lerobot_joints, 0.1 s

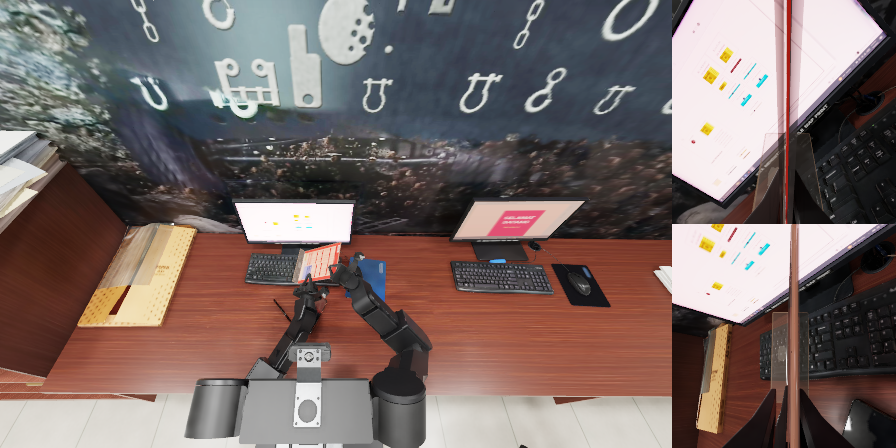R joints -36 21 37 -122 -86 -69 31, 466 -52 241, 69 55 -47, -2 -64 -77, 13. L joints 7 -2 -32 98 -51 9 -31, 473 39 159, 100 -5 2, -2 -64 -76, 4. Camera -57 -45 1173, 62 -2 -78, -1 -100 2
{"right_j1.pos": -36.0, "right_j2.pos": 20.8, "right_j3.pos": 37.2, "right_j4.pos": -122.2, "right_j5.pos": -86.3, "right_j6.pos": -68.9, "right_j7.pos": 31.0, "right_grip.pos": 13, "left_j1.pos": 6.8, "left_j2.pos": -1.8, "left_j3.pos": -32.1, "left_j4.pos": 98.3, "left_j5.pos": -50.8, "left_j6.pos": 9.0, "left_j7.pos": -31.4, "left_grip.pos": 4}

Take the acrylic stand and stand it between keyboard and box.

{"right_j1.pos": -36.0, "right_j2.pos": 21.0, "right_j3.pos": 37.5, "right_j4.pos": -122.1, "right_j5.pos": -86.1, "right_j6.pos": -68.9, "right_j7.pos": 31.0, "right_grip.pos": 55, "left_j1.pos": 6.8, "left_j2.pos": -1.7, "left_j3.pos": -32.1, "left_j4.pos": 98.4, "left_j5.pos": -50.8, "left_j6.pos": 9.1, "left_j7.pos": -31.4, "left_grip.pos": 0}
